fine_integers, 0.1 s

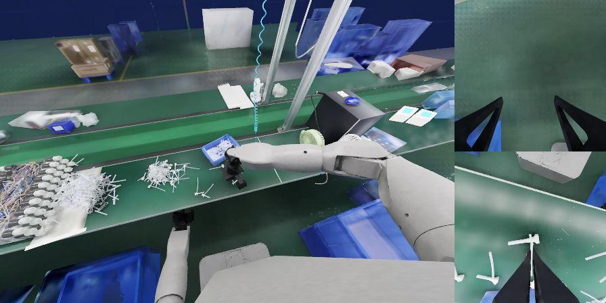R 495 -45 15, -1 1 -100, -29 96 1, 3. L 461 294 -320, 64 8 -76, -7 -98 -17, 89. Base. Head -12 53. Camera 169 47 710, 59 -12 -80, -20 -98 0
49493,-4477,1531,4525,-31028,-133,304,46124,29421,-31983,-28233,1856,-10172,8907,0,0,0,-2057,9232

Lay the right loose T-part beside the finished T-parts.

48867,-3996,3843,4634,-30886,-281,0,46137,29419,-31975,-28231,1857,-10178,8890,-1,0,1,-2058,9242
